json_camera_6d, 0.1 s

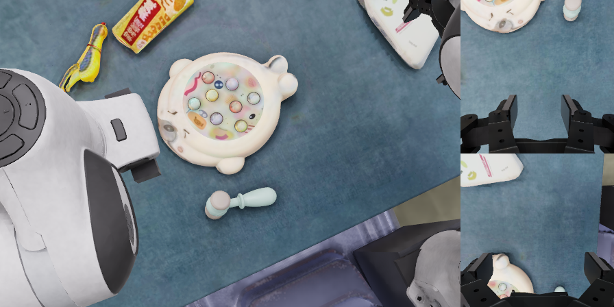R 255 -138 681, 0 21 98, 41 89 -19, 85. L -161 27 665, -2 15 99, 35 93 -13, 42. Camera 945, 0 -18 -98
{"right": {"position": [0.255, -0.138, 0.681], "rotation": [0.913, -0.397, 0.089, 0.407, 0.893, -0.190], "gripper": 0.085}, "left": {"position": [-0.161, 0.027, 0.665], "rotation": [0.935, -0.348, 0.075, 0.355, 0.925, -0.134], "gripper": 0.042}}

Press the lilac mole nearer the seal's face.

{"right": {"position": [0.255, -0.138, 0.681], "rotation": [0.913, -0.397, 0.089, 0.407, 0.893, -0.190], "gripper": 0.085}, "left": {"position": [-0.134, 0.003, 0.694], "rotation": [0.939, -0.338, 0.062, 0.343, 0.927, -0.150], "gripper": 0.021}}
